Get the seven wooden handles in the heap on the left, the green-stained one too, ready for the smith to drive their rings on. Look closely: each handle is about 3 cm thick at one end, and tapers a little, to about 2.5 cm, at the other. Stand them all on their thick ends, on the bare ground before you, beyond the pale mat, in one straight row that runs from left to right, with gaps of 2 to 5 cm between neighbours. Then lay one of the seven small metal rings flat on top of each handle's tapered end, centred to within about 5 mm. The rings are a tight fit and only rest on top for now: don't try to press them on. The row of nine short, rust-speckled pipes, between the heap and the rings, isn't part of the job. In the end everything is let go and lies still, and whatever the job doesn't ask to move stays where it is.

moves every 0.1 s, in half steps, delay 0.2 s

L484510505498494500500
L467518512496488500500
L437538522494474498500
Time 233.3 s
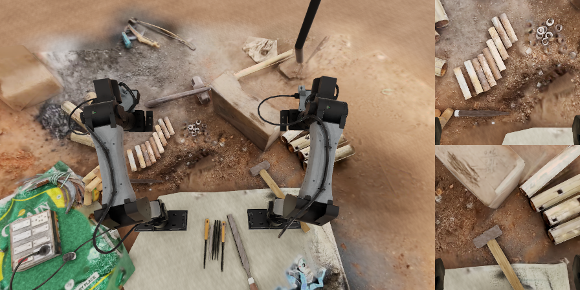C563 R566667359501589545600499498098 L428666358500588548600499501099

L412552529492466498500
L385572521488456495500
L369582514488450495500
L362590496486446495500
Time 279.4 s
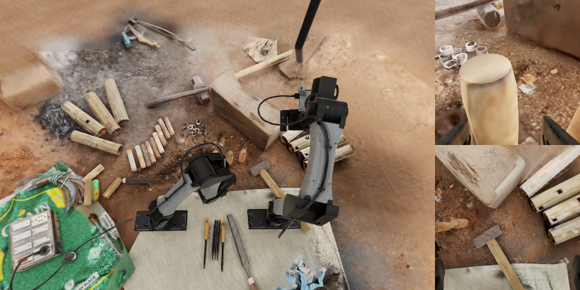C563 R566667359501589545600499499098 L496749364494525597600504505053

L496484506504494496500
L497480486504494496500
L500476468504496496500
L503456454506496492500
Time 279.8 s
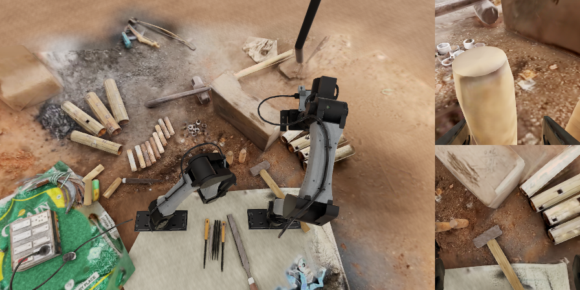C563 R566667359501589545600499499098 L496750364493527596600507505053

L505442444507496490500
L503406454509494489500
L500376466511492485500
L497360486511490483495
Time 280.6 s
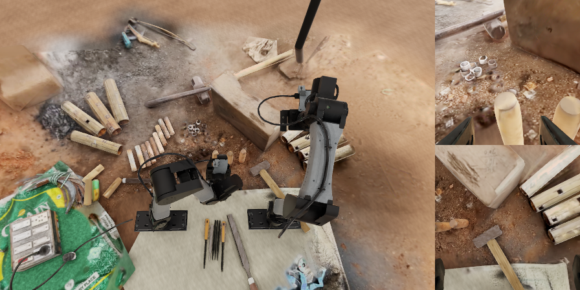C563 R566667359501589545600499499098 L496726354491528596599511507049

L435450582475484543500
L417464587465488546500
L409474585459492548500
L397482574453494545500
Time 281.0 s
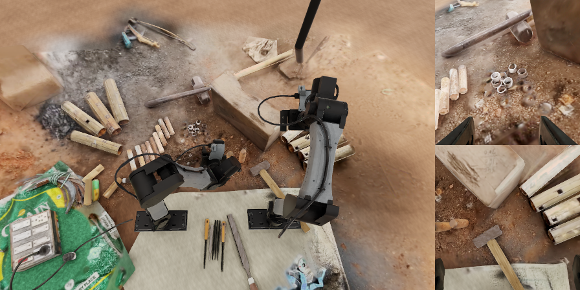C563 R566667359501589545600499499098 L483720367471536588592534516049

L394488566449496543500
L387492553446500537500
L381496545444500533500
L376502531440502526500
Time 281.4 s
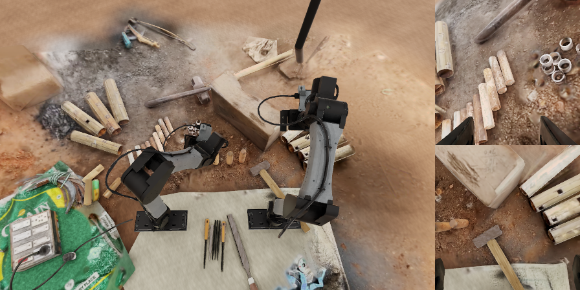C563 R566667359501589545600499499098 L461720378452551571579561510049

L373506520439504522500
L371512506435506514500
L370518496433506510500
L373522482434508500500
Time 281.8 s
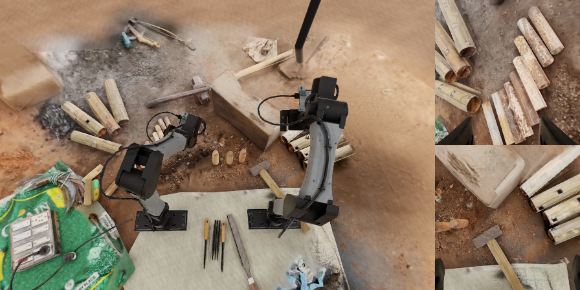C563 R566667359501589545600499499098 L436721380441565547571570492049

L373522472434510494500
L376522456437512484500
L381522449441512478500
L388524435446512471500
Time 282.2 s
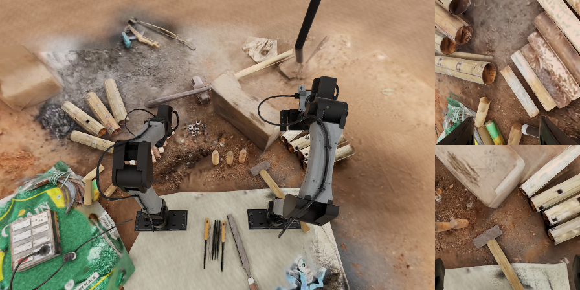C563 R566667359501589545600499499098 L411724373441579517573561469049

L394526426450514463500
L403530414457514455500
L409532408463516450500
L424542405473516446500
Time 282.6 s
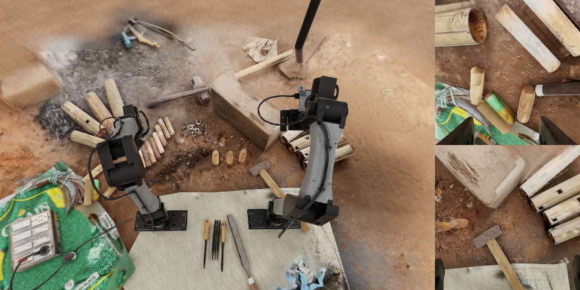C563 R566667359501589545600499499098 L390728357456589490583536457049

L436548406481516447500
L458560425491516455500
L475570446498516466500
L492564471501516478500
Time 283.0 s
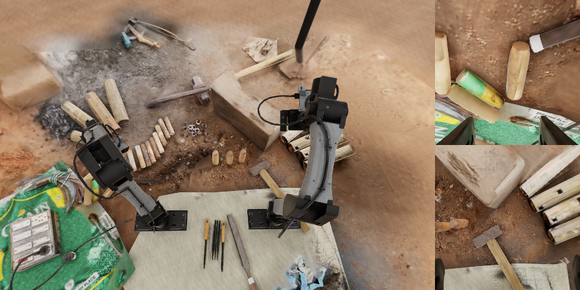C563 R566667359501589545600499499098 L376735338481595476589507455049

L505560478499512484500
L513540489499510488500
L512526493498506492500
L510516497500504494500
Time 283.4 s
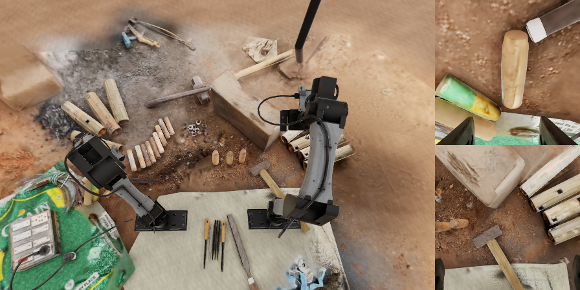C563 R566667359501589545600499499098 L373743334487596477587501450049

L510514497
L510512497
L510512497
L508510496
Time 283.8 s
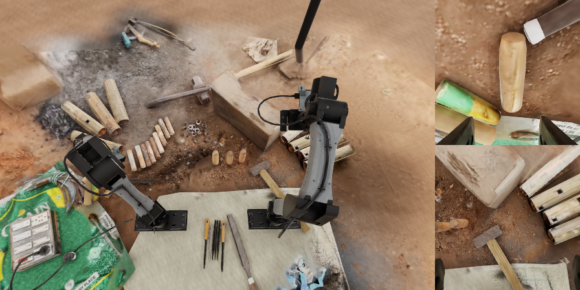C563 R566667359501589545600499499098 L374744334487597478586500449049

L506508498
L504504498
hold
hold
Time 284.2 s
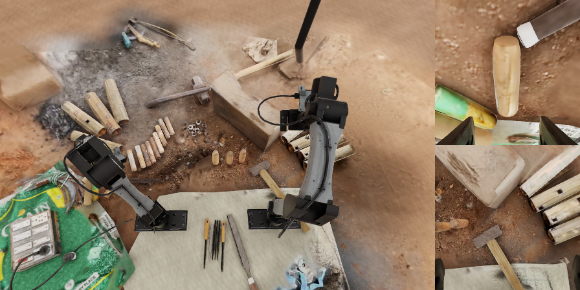C563 R566667359501589545600499499098 L375745334489597478586498449049

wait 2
L498518496
L496534492
L497560484500500498500
L497578480
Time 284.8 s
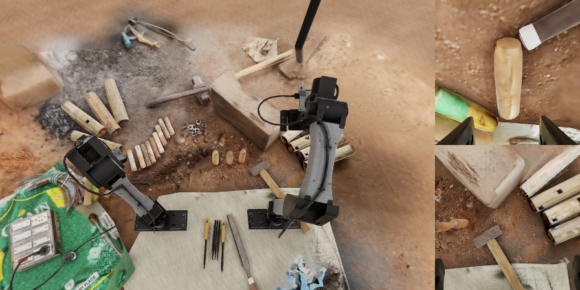C563 R566667359501589545600499499098 L374747334488597479586500449049

L499572480
L503558482498502494500
L498536492
L494524498
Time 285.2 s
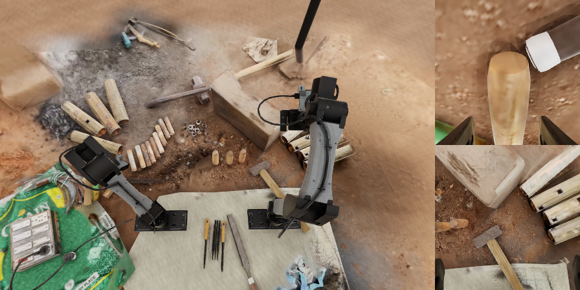C563 R566667359501589545600499499098 L373760331489597479586499450049

L498512500
L498504502
hold
hold
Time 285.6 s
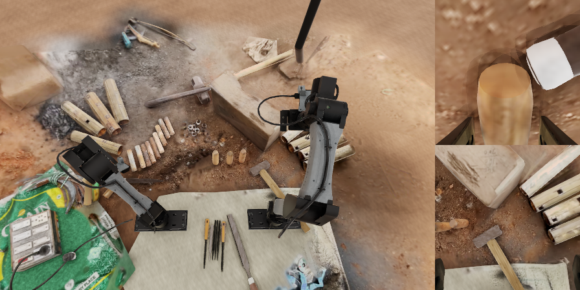C563 R566667359501589545600499499098 L373763330490597479586498449049

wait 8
L498498502
L498498502500500500467
L496498502500500500467
L496498502500500502484
L498498502500500502486
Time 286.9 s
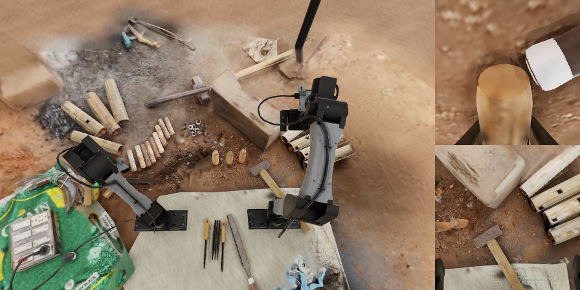C563 R566667359501589545600499499098 L373763330490597479586498449031

L498498500500500500486
L500498500500500500486
L490480505
L483460511
L487430521504502502490
L494404532510504503490
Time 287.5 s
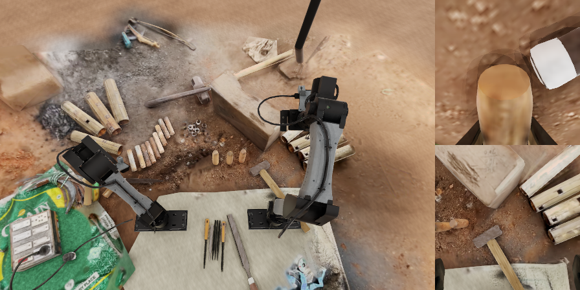C563 R566667359501589545600499499098 L372761331491597478586496449031

L518394561524506501490
L537396592540506500490
L575420619553510491490
L604438631559510482490
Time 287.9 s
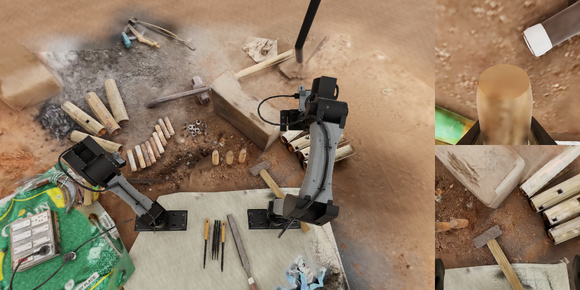C563 R566667359501589545600499499098 L374749336492598485585498447031

L629456628560512472490
L645468619558512463490
L656472608557514457490
L662470600555516453490
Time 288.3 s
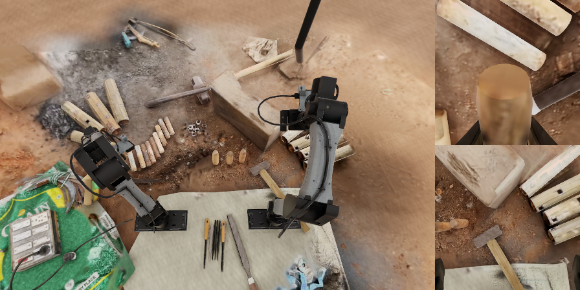C563 R566667359501589545600499499098 L389742357501599514580508440031

L669464586551520449490
L676462575549524445490
L681460557546528443490
L684458541542530438490
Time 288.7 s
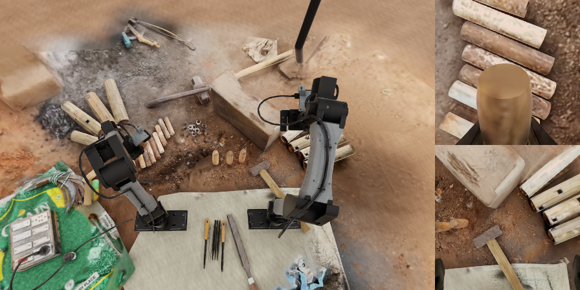C563 R566667359501589545600499499098 L412741373523589539574510433031

L687456519536534436490
L688454501532538434490
L686458477524544431490
L683462457520548431490
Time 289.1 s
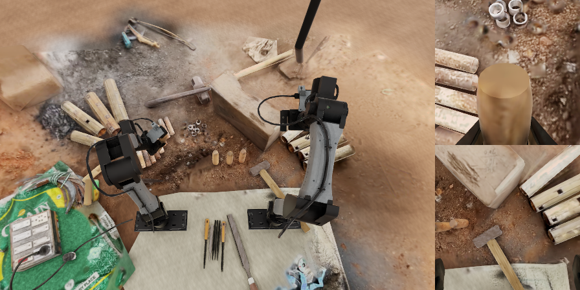C563 R566667359501589545600499499098 L438738380551569550563510423031

L674480432512550431490
L668500408504554432490
L638528396494550442490
L613542395487544451490
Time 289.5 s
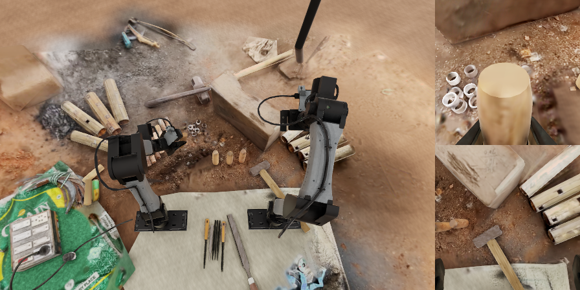C563 R566667359501589545600499499098 L464734377580542544543512411031

L575550412482530465490
L552552429479520477490
L535540450481512485490
L528530464483508489490
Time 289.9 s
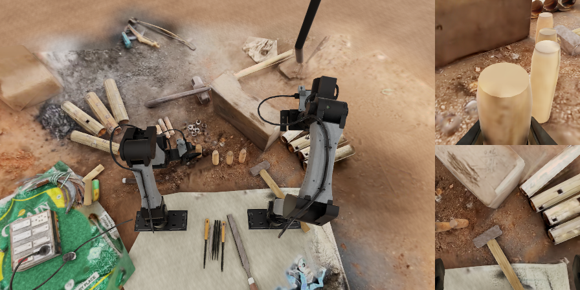C563 R566667359501589545600499499098 L477743367592526530529507405031

L520514471487506491490
L514506473486506493490
L512498475490506493490
L511498477492506496490
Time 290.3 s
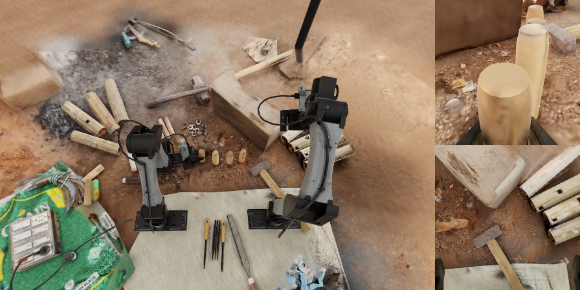C563 R566667359501589545600499499098 L480747365593525528528503404031

L511498477492506496490
L511498477492506496490
L509498481492504496490
L505498486494502498490
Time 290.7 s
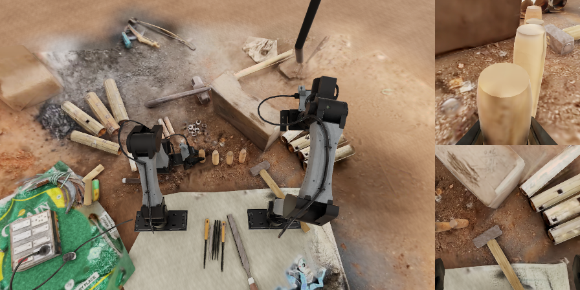C563 R566667359501589545600499499098 L480747364593525526527501404031

L502498494
hold
hold
hold
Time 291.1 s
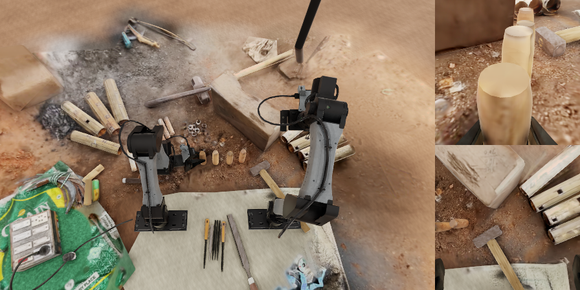C563 R566667359501589545600499499098 L481747362594524525526498403031

L500508500
L500520500
L500524500
L498526500
L500522506
L500520508
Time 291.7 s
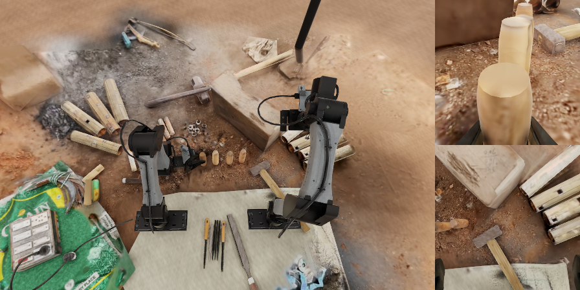C563 R566667359501589545600499499098 L481750361594524524526497403031

L499514510
L499510510
L497510510
L497510510
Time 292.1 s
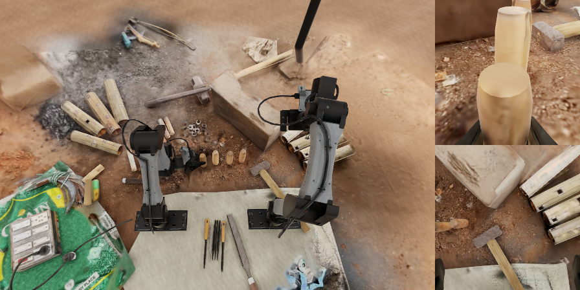C563 R566667359501589545600499499098 L481751361594524524525497403031

L497510510
L497510510
L497510510
L497510510
L498510508
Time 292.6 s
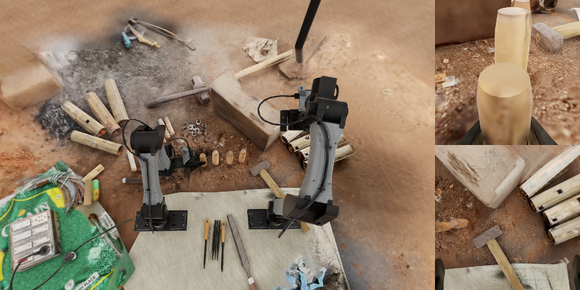C563 R566667359501589545600499499098 L481751361595522523524497403031

L496510508500496506490
L498508508500496506490
L498508508502496504490
L498506508502496504490
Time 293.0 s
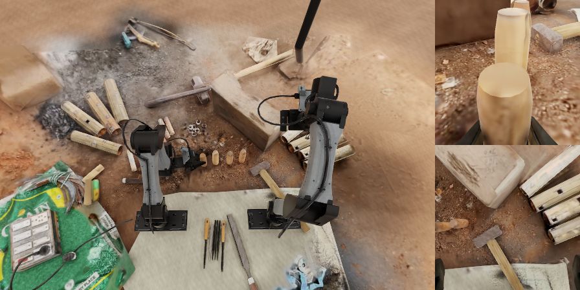C563 R566667359501589545600499499098 L481751361595522523524497403031

L498508506
L498508506
L498506506
L498506506
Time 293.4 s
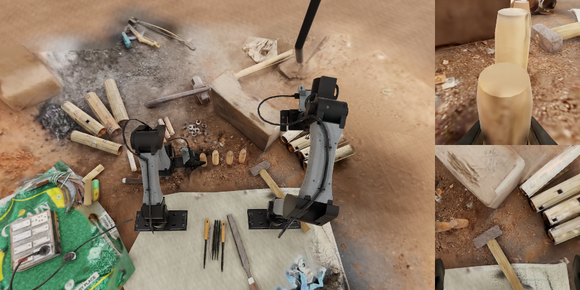C563 R566667359501589545600499499098 L481751361595522523524498403031

L498506506
L498506506
L498506506
L498506506
L498506506
L498506506500496504524
L498506506500496504524
L498502502500498502516
L502490492502506496500
L505486488502508492500
